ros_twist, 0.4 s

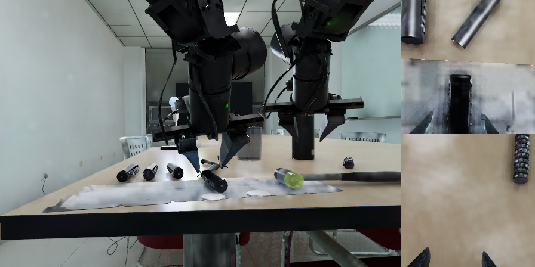R 485 -225 80, 63 -23 -75, -35 -94 0, 39. L 384 -19 36, 58 1 -82, 22 -97 14, 36. Camera -46 -13 97, 100 2 -2, 2 -100 -1

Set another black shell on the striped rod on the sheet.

right_twist: {linear: {x: -0.003, y: 0.018, z: 0.000}, angular: {x: 0.00, y: 0.00, z: -0.01}}
right_gripper: {position: 0.038}
left_twist: {linear: {x: -0.059, y: 0.079, z: 0.047}, angular: {x: 0.07, y: -0.09, z: -0.22}}
left_gripper: {position: 0.036}
